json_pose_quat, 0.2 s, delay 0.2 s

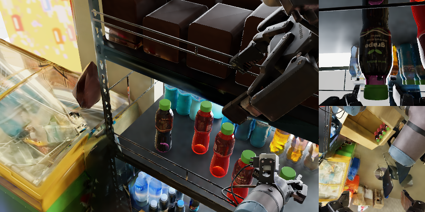R 255 -17 739, 49 34 -80, -61 79 -4, 88. L 326 -426 220, 23 -91 -35, 97 23 3, 59. Camera 65 233 965, 61 -47 -63, -61 -79 0
{"right": {"position": [0.255, -0.017, 0.739], "rotation": [0.303, -0.310, 0.897, 0.084], "gripper": 0.088}, "left": {"position": [0.326, -0.426, 0.220], "rotation": [0.456, 0.515, 0.640, -0.342], "gripper": 0.059}}

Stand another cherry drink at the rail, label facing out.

{"left": {"position": [0.322, -0.417, 0.249], "rotation": [0.408, 0.593, 0.570, -0.396]}}
